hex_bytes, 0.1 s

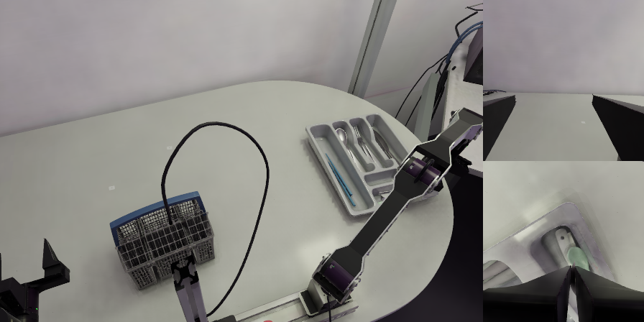R 517 809 622, -19 98 -4, -23 -8 -97, 5. L -434 634 322, -34 -1 94, 94 -3 34, 89. Camera 867, 0 75 66, 100 0 0

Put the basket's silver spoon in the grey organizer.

80E7F68237FA7FC801FFF800800800800800800000
